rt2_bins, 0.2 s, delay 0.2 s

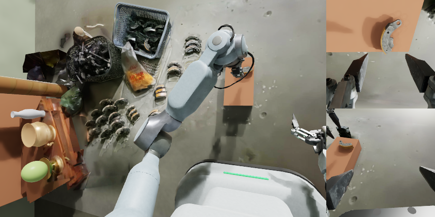R 291 -203 227, 79 14 -59, 17 -99 0, 101. L 475 8 152, 0 -17 -98, 100 -4 0, 57. Camera 295 -2 991, 1 41 -91, 0 -91 -41

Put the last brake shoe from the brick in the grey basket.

0 128 128 128 128 128 128 0 128 123 110 127 128 128 110
